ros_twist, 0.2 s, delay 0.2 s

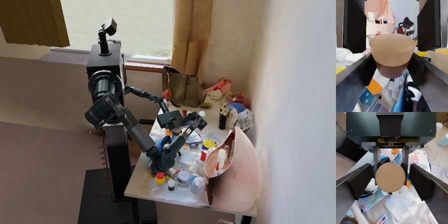R 378 -128 179, -18 62 -76, 96 26 -1, 60. L 378 -129 146, 25 -93 -26, -97 -26 0, 44. Camera 149 -1369 1162, 11 82 -56, 99 -14 0

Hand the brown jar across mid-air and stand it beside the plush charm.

right_twist: {linear: {x: 0.019, y: -0.089, z: 0.092}, angular: {x: 0.00, y: 0.00, z: 0.00}}
right_gripper: {position: 0.061}
left_twist: {linear: {x: -0.034, y: 0.145, z: 0.032}, angular: {x: 0.00, y: 0.00, z: 0.03}}
left_gripper: {position: 0.040}
